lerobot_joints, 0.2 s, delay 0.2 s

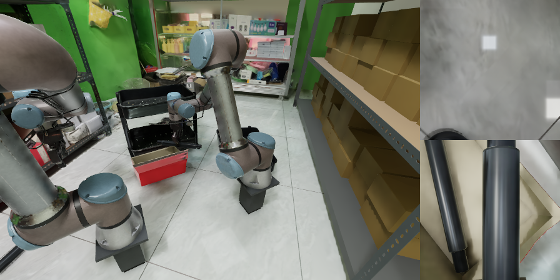R joints 101 -67 118 -142 -90 138, 479 -72 190, 0 0 -100, 80 -60 0, 28. L joints 97 -97 129 -121 -91 -82, 360 476 321, 0 -1 -100, -100 0 0, 87. Camera -499 191 835, 76 -38 -53, -44 -90 0
{"right_j1.pos": 100.6, "right_j2.pos": -66.6, "right_j3.pos": 118.1, "right_j4.pos": -141.9, "right_j5.pos": -89.6, "right_j6.pos": 138.1, "right_grip.pos": 32, "left_j1.pos": 97.0, "left_j2.pos": -97.3, "left_j3.pos": 129.0, "left_j4.pos": -121.3, "left_j5.pos": -90.7, "left_j6.pos": -82.3, "left_grip.pos": 99}

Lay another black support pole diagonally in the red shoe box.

{"right_j1.pos": 105.9, "right_j2.pos": -63.4, "right_j3.pos": 113.2, "right_j4.pos": -140.4, "right_j5.pos": -89.6, "right_j6.pos": 138.6, "right_grip.pos": 0, "left_j1.pos": 97.0, "left_j2.pos": -97.3, "left_j3.pos": 129.0, "left_j4.pos": -121.3, "left_j5.pos": -90.7, "left_j6.pos": -82.3, "left_grip.pos": 100}
